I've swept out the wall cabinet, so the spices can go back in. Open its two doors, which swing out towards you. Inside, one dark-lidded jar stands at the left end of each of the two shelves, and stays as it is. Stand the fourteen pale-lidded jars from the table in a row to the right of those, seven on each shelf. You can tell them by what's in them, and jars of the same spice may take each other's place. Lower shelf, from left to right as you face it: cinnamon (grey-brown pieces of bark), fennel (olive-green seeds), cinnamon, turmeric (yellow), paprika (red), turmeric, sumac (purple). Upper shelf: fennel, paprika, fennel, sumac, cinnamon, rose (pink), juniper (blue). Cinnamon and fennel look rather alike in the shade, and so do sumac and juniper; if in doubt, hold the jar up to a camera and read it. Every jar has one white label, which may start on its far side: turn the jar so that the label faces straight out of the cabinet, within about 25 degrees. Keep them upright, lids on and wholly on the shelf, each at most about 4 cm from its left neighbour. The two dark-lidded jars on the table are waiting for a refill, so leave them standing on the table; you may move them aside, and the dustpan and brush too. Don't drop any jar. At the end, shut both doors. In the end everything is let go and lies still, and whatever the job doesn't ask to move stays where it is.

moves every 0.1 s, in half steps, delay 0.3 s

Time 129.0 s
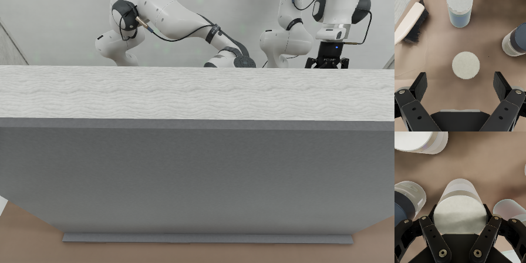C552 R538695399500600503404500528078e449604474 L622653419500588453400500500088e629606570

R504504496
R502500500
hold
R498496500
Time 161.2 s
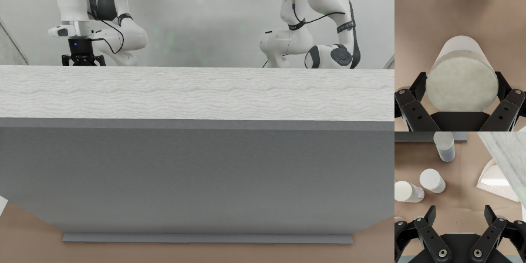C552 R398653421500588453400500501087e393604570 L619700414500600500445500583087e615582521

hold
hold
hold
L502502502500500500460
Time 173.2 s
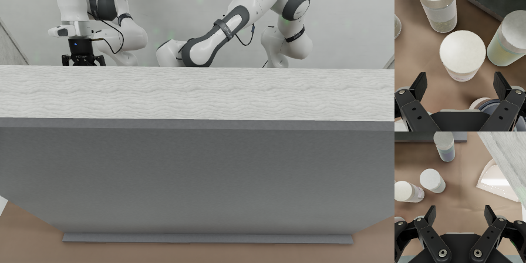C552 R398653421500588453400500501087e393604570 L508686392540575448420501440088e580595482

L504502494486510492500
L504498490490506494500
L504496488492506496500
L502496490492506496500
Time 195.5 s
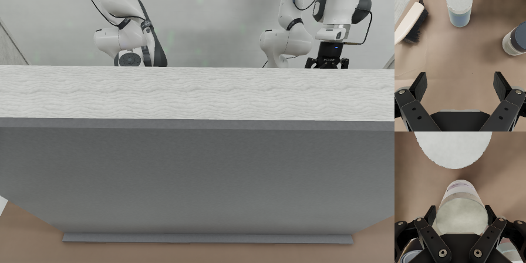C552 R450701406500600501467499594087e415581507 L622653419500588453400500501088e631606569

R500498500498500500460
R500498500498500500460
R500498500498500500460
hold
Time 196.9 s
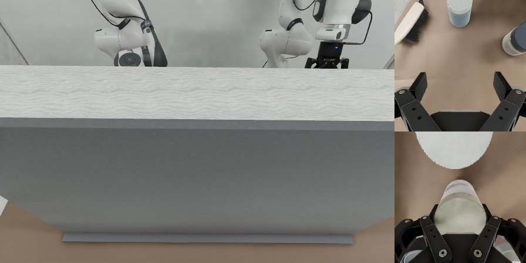C552 R450701406500600500467500594076e415581507 L622653419500588453400500501088e631606569

R500428498502484500490
R500442490504470500490
R500462484504458500490
R502478474504442500490
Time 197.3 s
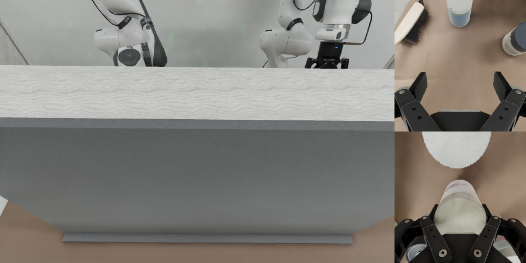C552 R450696406500600499465501594076e415581510 L622653419500588453400500501088e631606569

R502488468506428500490
R506494458506412500490
R510498450508402500490
R512502444508394500490
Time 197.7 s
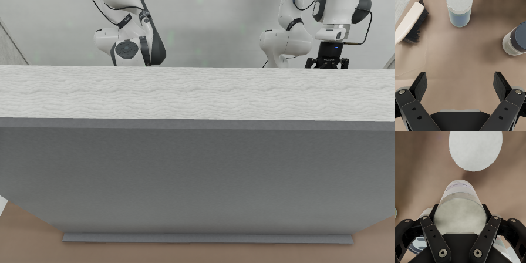C552 R449690404500600497445502583076e415581512 L622653419500588453400500501088e631606569

R512506442508392502490
R512508440508390502490
R512508442508388502490
R512508442508388502490
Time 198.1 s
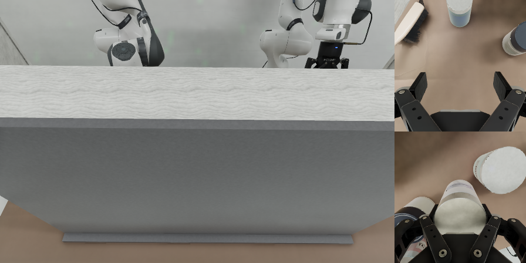C552 R449689398500600496411502546076e414581508 L622653419500588453400500501088e631606569

R512506444508388502490
R512508444508388502490
R512510446508388502490
R512512446508388502490
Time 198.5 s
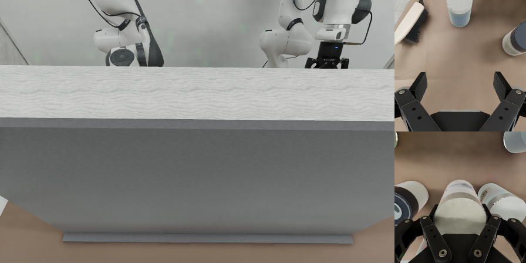C552 R449689391501600497401500488076e415582501 L622653419500588453400500501088e631606569

R512514446508390504490
R510518444508394504490
R510520444508398502490
R510524444508410502490
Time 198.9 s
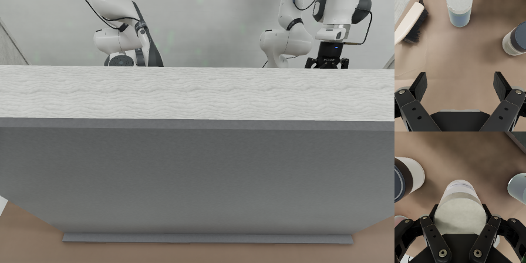C552 R449690385501600497424499435076e415583494 L622653419500588453400500501088e631606569

R508526446508422502490
R508528448508440502490
R510528450508454500490
R510522462506472500490
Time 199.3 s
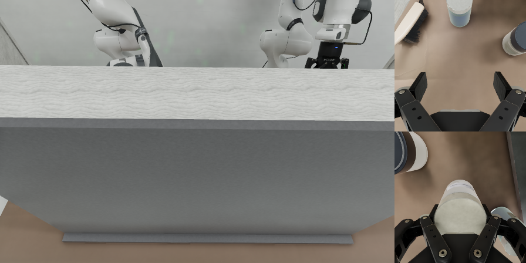C552 R450692378500600497467497406076e416585488 L622653419500588453400500501088e631606569

R508516474506484500490
R508510484506492500490
R508508490506496500490
R506506492506498500490
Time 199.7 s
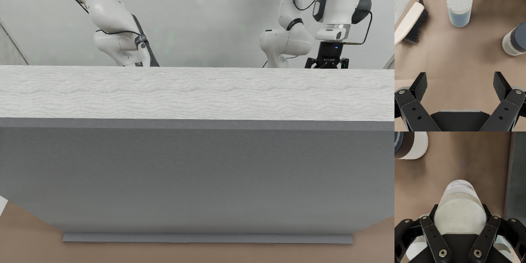C552 R450694373500600498489498401076e416588482 L622653419500588453400500501088e631606569

R506508492506498500490
R506508492506498500490
R504508492
R502506494
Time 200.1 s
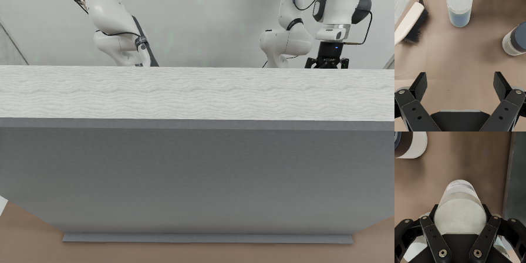C552 R450695372500600498491498400076e416588481 L622653419500588453400500501088e631606569

hold
hold
R500496504
R500494506
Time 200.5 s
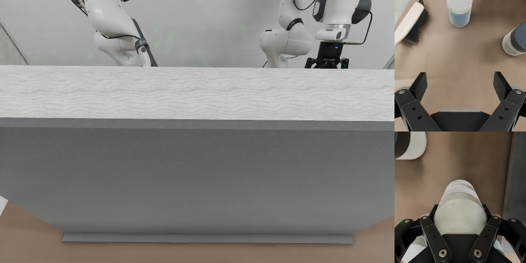C552 R451696371500600500491500400076e416590478 L622653419500588453400500501088e631606569

R500496506
R498496506
R498496506
R498496506
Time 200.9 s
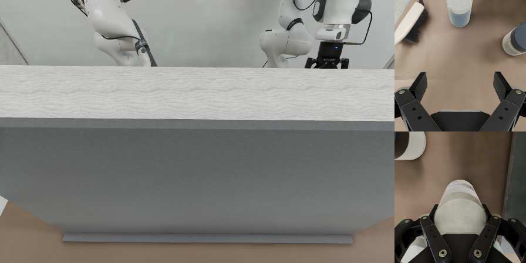C552 R451696371500600501492501400076e417590478 L622653419500588453400500501088e631606569

R498496506
R498496506
R498496506
R498498504
R498500504
R498502504
R498504504
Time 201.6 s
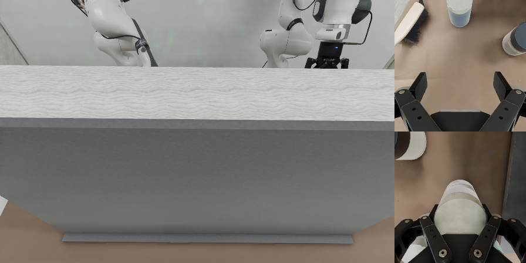C552 R451695371500600501492501400076e417590478 L622653419500588453400500501088e631606569

R498504504
hold
hold
hold
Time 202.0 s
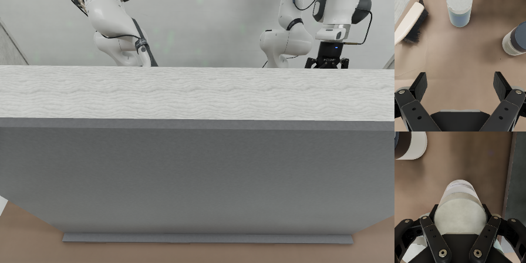C552 R451695371500600501492501400076e416590478 L622653419500588453400500501088e631606569

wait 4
R500502496498490500490
R500504496498480500490
R500506498500460500490
R500508498500446500490
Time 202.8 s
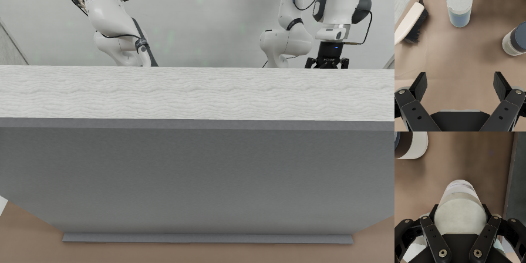C552 R451696372500600501492501400076e416589479 L622653419500588453400500501088e631606570

R502510498500430498490
R502512498500418498490
R504514498500418498490
R504514498500422500490
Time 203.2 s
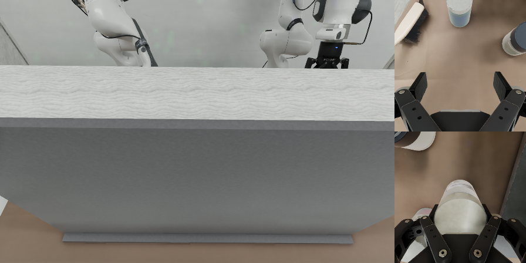C552 R450696371500600501516501401076e416589479 L622653419500588453400500501088e631606570

R504512496500438500490
R506512496500450500490
R506512496500468500490
R506516494500482500490
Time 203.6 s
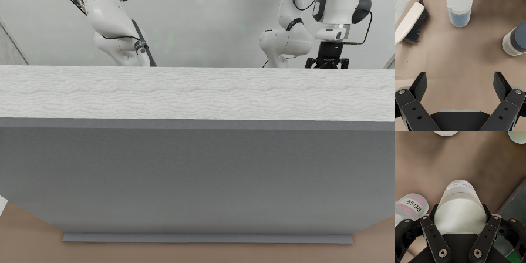C552 R450697372500600501553501415076e416589478 L622653419500588453400500501088e631606570

R506518494500490498490
R506520494500494498490
R506516492
R506514492
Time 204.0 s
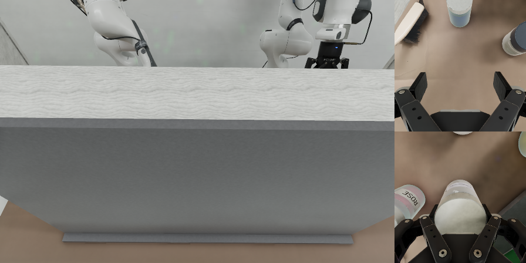C552 R450698372499600500563501422076e416589478 L622653419500588453400500501088e631606570

R506510490
R506510490
R506510490
R506510490
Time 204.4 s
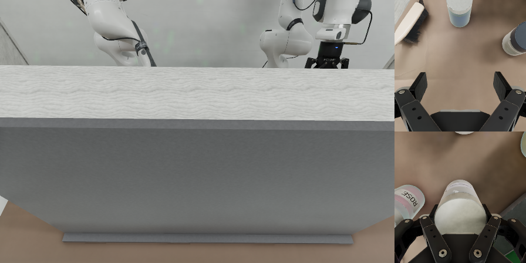C552 R450699372500600500563500423076e416589478 L622653419500588453400500501088e631606570

R506510492
R506508492
R504504492
R504500492
R502500494
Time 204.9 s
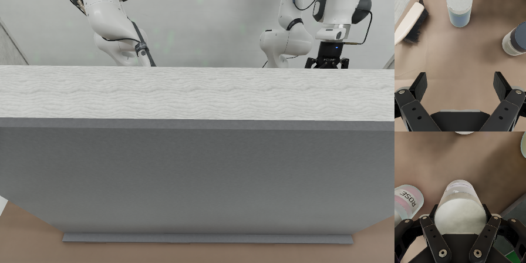C552 R450700372500600500564500423076e415590478 L622653419500588453400500501088e631606570

R502500494
hold
hold
hold
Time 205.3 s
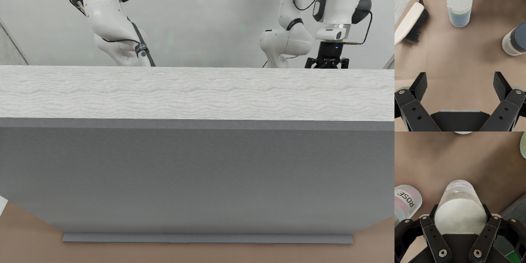C552 R451701371500600500564500424076e415590477 L622653419500588453400500501088e631606570

hold
R498500504
R498500506
R498500506
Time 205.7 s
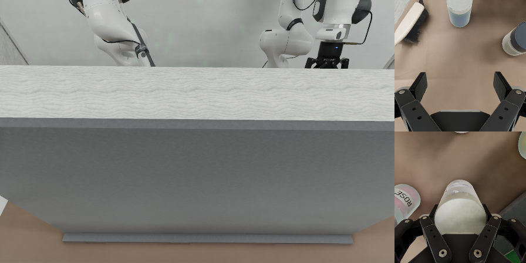C552 R451701371501600500564500424076e415590477 L622653420500588453400500501088e631606570

R498500506
R498500506
R498500504
R500500504
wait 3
R500500502500500500514
R500500502500500500511
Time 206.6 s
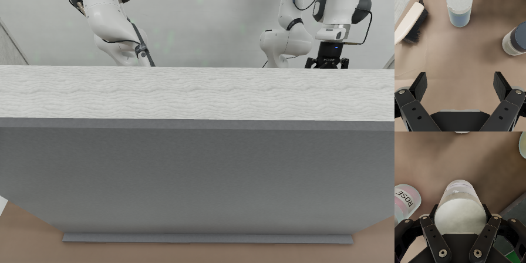C552 R451700371500600500564500424076e415590477 L622653420500588453400500501088e631606570

R500500502500500500511
R500500502500500500509
hold
hold
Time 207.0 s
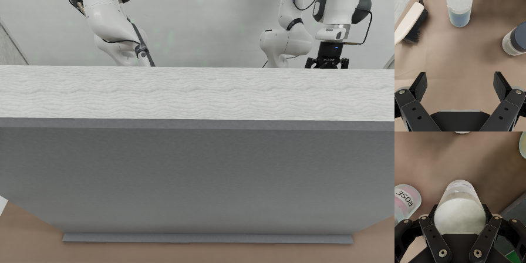C552 R451701371500600501564500424083e415590477 L622653420500588453400500501088e631606570

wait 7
R500484500
R500468500
R500452500
R500442502
R500422504
R502408504502502500500
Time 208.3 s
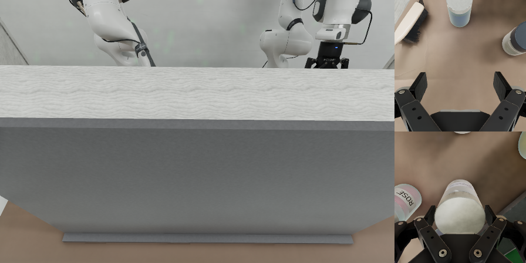C552 R451699371500600500564500424087e415590477 L622653420500588453400500501088e631606570

R506412504502510498500
R508424502502518496500
R516452500504534494500
R522478498504548494500
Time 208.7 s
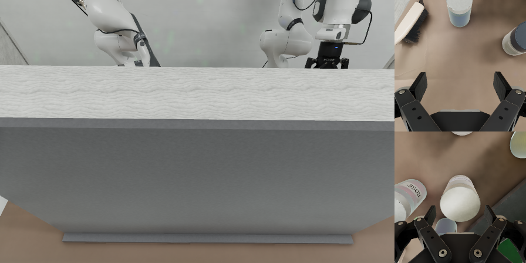C552 R450686370498600499564500423087e415588481 L622653420500588453400500501088e631606570

R530494494506568492500
R536502490506580490500
R540506484506594490500
R544508478506606488500
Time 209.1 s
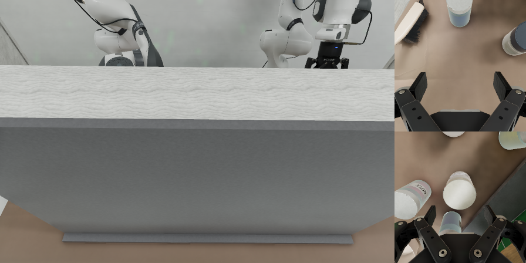C552 R450680370498600498551500414087e415587483 L622653420500588453400500501088e631606570

R546508474504612486500
R546508472504616486500
R544508472504616486500
R544508470502616486500
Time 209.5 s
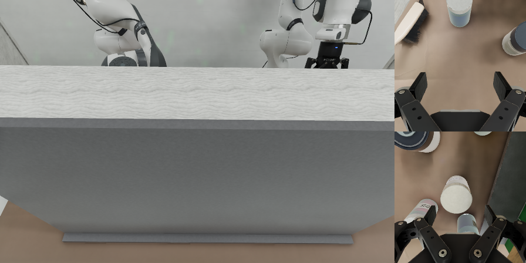C552 R454679368499600498499498400087e416588481 L622653420500588453400500501088e631606570

R546508470502616488500
R546508468500616488500
R548508468498616488500
R546508466498616488500
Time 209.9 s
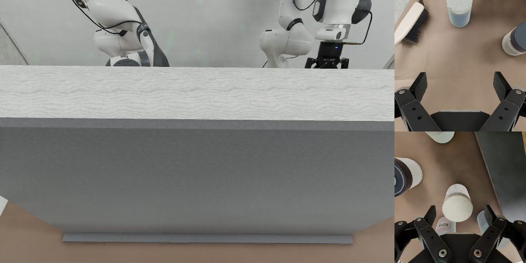C552 R457679366500600496450497414087e418589479 L622653420500588453400500501088e631606570

R544508466496616490500
R542510464494616490500
R536512468488614492500
R530514474484610494500
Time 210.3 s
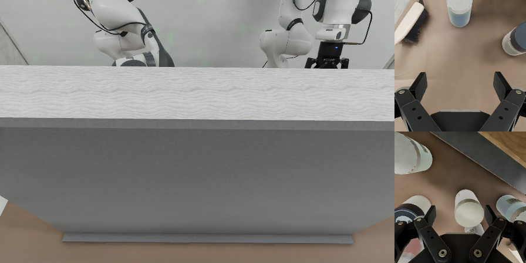C552 R463679363500600494407497463087e420591477 L622653420500588453400500501088e631606570

R518516486474600502500
R508520500468592506500
R498524520460578512500
R488522538456568518500
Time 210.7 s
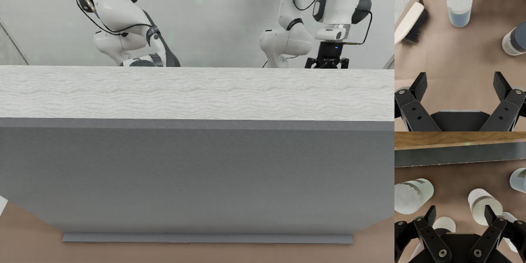C552 R467679360496599487402499520087e422591477 L622653420500588453400500501088e631606570

R478516554454554522500
R472512564454544524500
R468512568452532526500
R464514570452526530500
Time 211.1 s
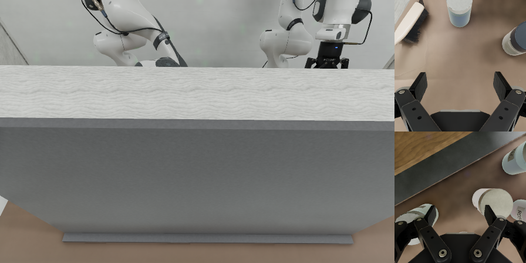C552 R468683360480594473414497552087e425590480 L622653420500588453400500501088e631606570

R463518572454518530500
R459518574456514532500
R462514564464508528500
R466508556470506524500
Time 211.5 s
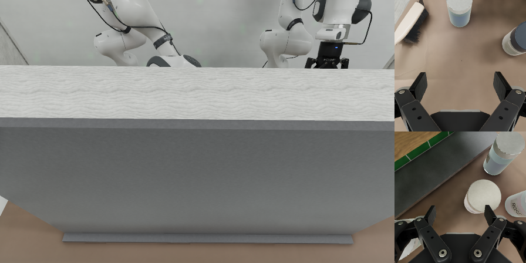C552 R465684368459580456425498566087e425587487 L622653420500588453400500501088e631606570

R474502538482504514500
R482496524488504506500
R486494514494502502500
R488492510
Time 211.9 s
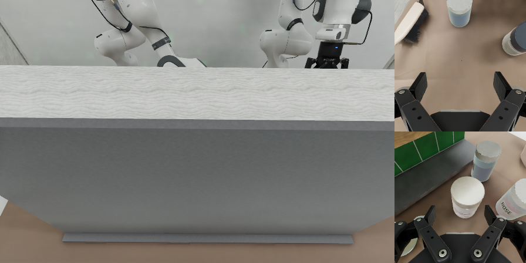C552 R461687376446564445427498569087e426586491 L622653420500588453400500501088e631606570

R490496510
R490498510
R492498510
R496498508
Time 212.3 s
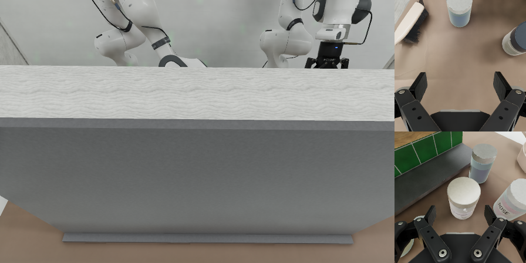C552 R460687378445561443428499569087e426586492 L622653420500588453400500501088e631606570

R498498504
hold
hold
hold
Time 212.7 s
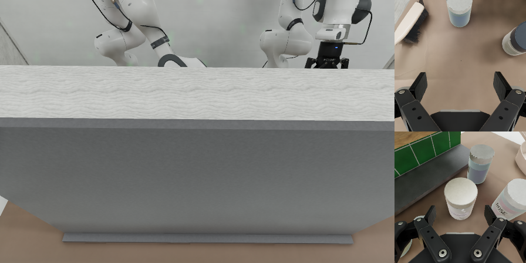C552 R458687379444560443428499569087e426585493 L622653420500588453400500501088e631606570

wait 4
R490514486
R478524476
R468538464
R462550454
R466556450
